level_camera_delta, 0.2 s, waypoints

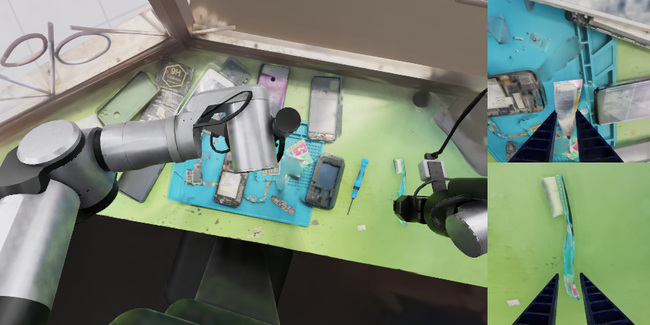R 384 741 -111, 0 100 0, 100 0 -4, 31. L 22 727 41, 1 100 0, 36 -1 93, 27. Camera 758, 0 100 -1, 100 0 0

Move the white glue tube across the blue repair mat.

R500500500500500500501 L499509499500500500490
